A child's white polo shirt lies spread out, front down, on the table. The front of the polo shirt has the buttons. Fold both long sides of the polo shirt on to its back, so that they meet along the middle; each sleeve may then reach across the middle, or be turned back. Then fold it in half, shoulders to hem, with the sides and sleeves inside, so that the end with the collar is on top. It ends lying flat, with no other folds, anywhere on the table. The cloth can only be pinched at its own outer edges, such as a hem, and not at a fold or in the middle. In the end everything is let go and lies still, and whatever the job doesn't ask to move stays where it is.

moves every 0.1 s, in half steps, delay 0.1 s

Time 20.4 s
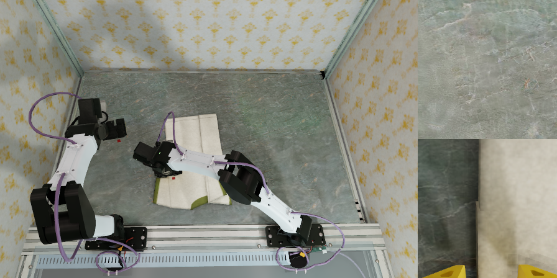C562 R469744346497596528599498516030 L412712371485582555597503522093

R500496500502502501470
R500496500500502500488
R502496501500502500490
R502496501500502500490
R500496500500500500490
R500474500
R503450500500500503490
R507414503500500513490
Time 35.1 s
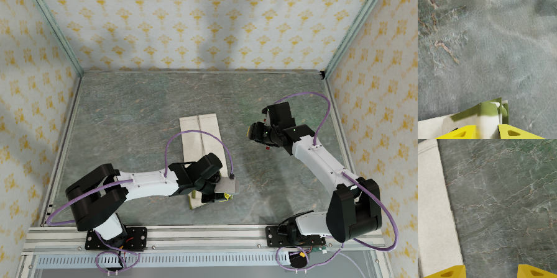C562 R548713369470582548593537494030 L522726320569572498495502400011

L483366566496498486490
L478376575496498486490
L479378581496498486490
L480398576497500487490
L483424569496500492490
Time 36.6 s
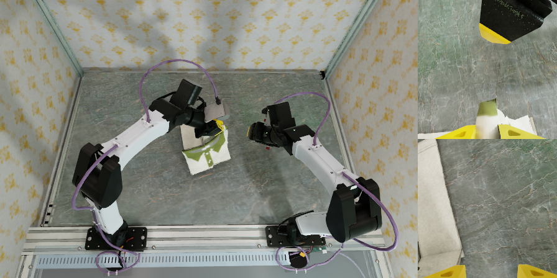C562 R548713369470583548593537494030 L515695367577562511514500401011

L490504544498510496490
L493510543497512495490
L495518560495510493490
L491514547494508495490
L490522538494510495490
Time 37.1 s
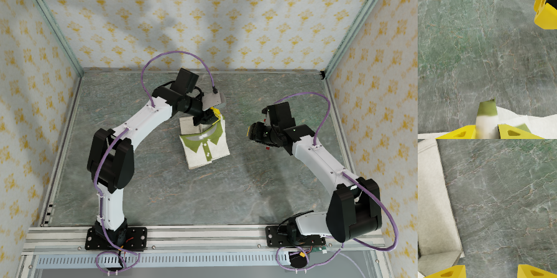C562 R548713369470583548593537494030 L513703382577563509514498401011

L492526535492512494490
L495536547493512492490
L492528535492510494490
L492534529489508494490
L495534529489510494490
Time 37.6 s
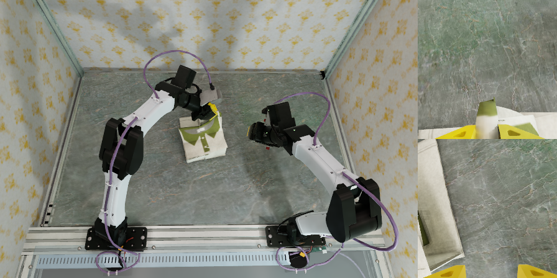C562 R548713369470583548593537494030 L512711390577563506513494401011

L497538536489510491490
L494536526489510494490
L490534515487508494490
L492524509488510493490
L497516510489510491490
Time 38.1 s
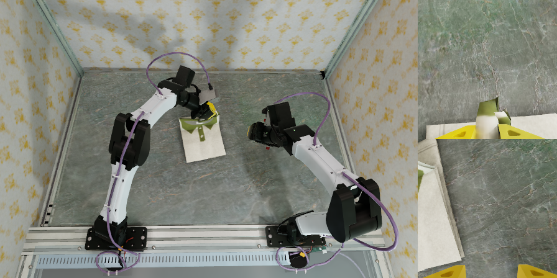C562 R548713369470583548593537494030 L511722398578563502511490401011

L497516507489508491490
L495514503489508494490
L496510499489508494490
L496506499491508492490
L494508498489506494490
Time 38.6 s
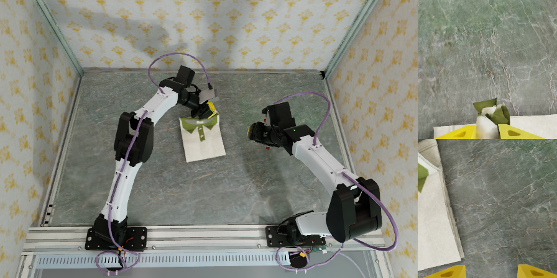C562 R548713369470583548593537494030 L511726401579562500509488401011

L493510497489506494490
L493514497488506496490
L492510494488506496490
L495506491488506496490
L494502488490506497490
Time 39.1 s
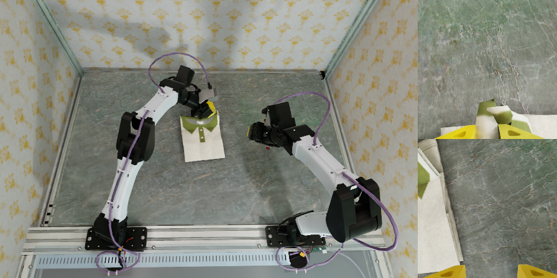C562 R548713369470583548593537494030 L511728403579561499509487401011

L496498486491506495490
L496498486491506495490
L496500486491506495490
L496500489493504497490
L495502491494502498490
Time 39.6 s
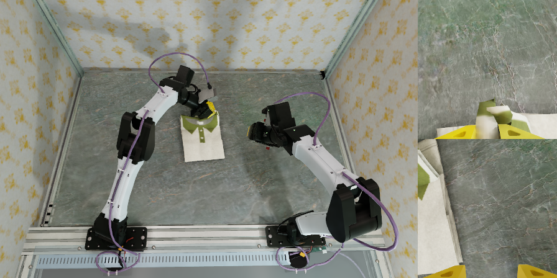C562 R548713369470583548593537494030 L510728402580560496507485401011

L495502493
L498502496
L500502497
hold
hold
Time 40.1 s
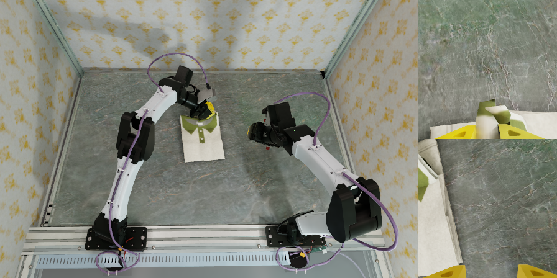C562 R548713369470583548593537494030 L510728402580559495506483402011

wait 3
L497504513506500502526
L497506526515500504526
L495498542529500505520
L490490551539498509500
L485456541539496509500
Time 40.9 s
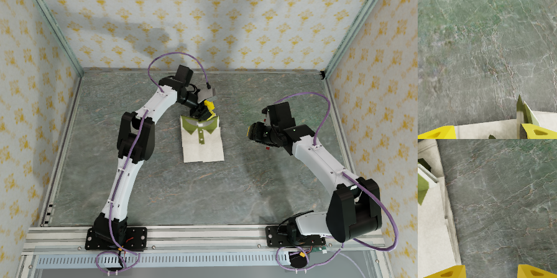C562 R548713369470583548593537494030 L510728403580560496505487401035

L483422530537494509500
L469380503529492515500
L455340482525490520500
L462352480521490515500
L447362457512488523500
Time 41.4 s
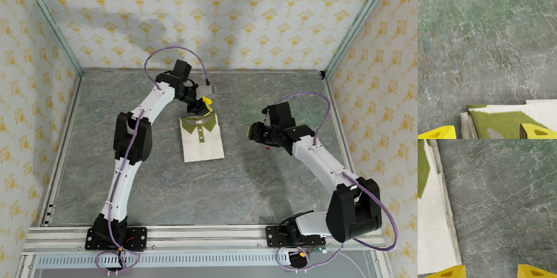C562 R548713369470583548593537494030 L506719404575566505508498400035

L428386437502486535500
L419416422493486541500
L422426422493488538500
L432434432496490533500
L440444441499492527500
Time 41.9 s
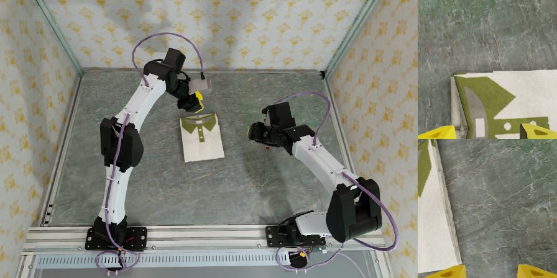C562 R548713369470583548593537494030 L496702393562578507514498401035

L451456455501494521500
L449448451502494522500
L443438444502494522500
L452440451505496519500
L464444466508496512500
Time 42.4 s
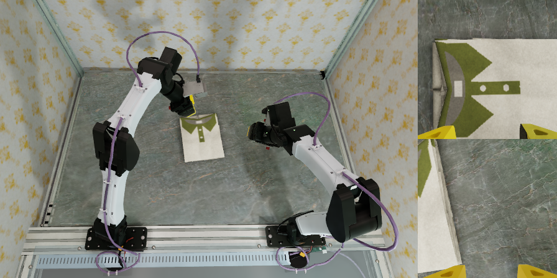C562 R548713369470583548593537494030 L490698386553585504516494402035

L475460480509498508500
L480470489509498508500
L483472492508498506500
L485470493509498505500
L488470496510498503500
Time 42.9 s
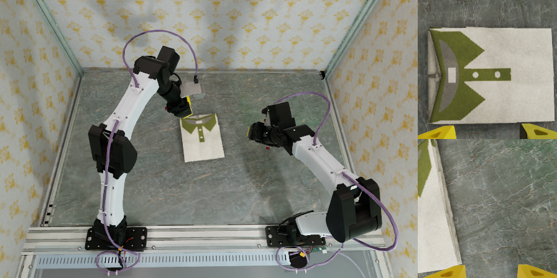C562 R548713369470583548593537494030 L487696383550587504517495402035

L493472497510500500500
L496484499
hold
L500512503
L502514504
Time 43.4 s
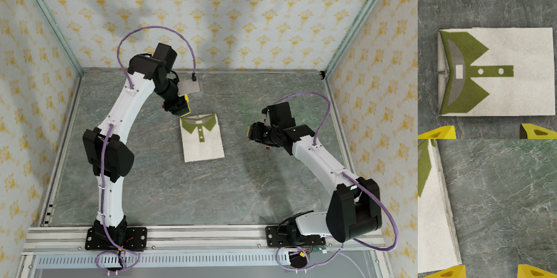C562 R548713369470583548593537494030 L486690382549587509517500402035

L502512504
L502508504
L502508504
L502508504
L502506504
L502506504
L502506504
L503506503
L503506503
L503506503
L503504503
hold
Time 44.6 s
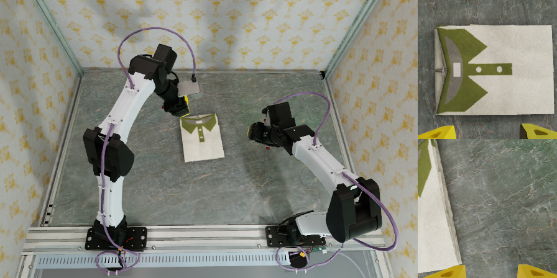C562 R548713369470583548593537494030 L486692382549587508518499402035

hold
L502496501
L502496501
L502496501
L502496501
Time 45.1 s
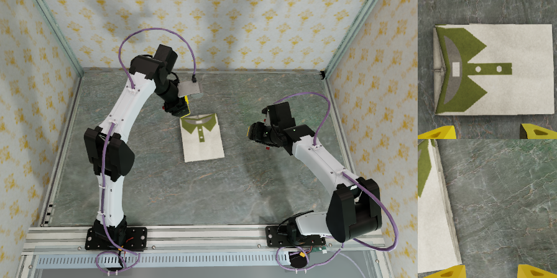C562 R548713369470583548593537494030 L486693382549587507518498402035

L502496501
L502496501
L502496501
L502496501
L502496501
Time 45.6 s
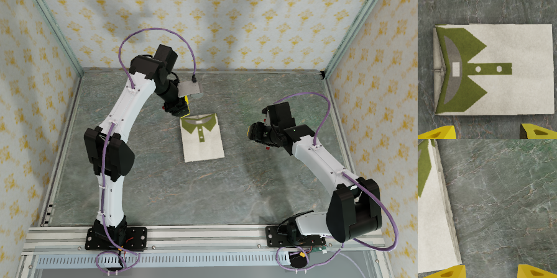C562 R548713369470583548593537494030 L486693382549587507518498402035

L502496501
L502496501
L502496501
L502496501
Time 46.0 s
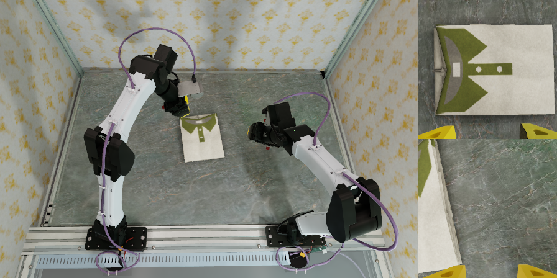C562 R548713369470583548593537494030 L486692382549587507518499402035

done
